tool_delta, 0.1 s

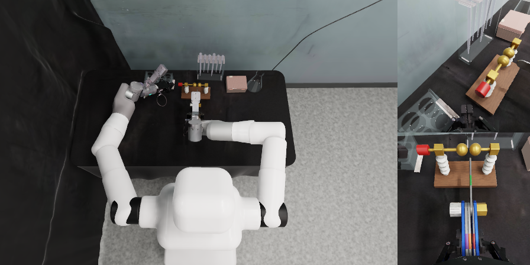R -2 1137 503, 1 74 67, 100 0 -2, 24. L -135 1149 679, 64 57 51, 62 0 -78, 2. Camera 1245, 1 94 33, 100 -1 0

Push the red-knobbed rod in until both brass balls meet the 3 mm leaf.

R478513492505500495476 L498503476500500500501
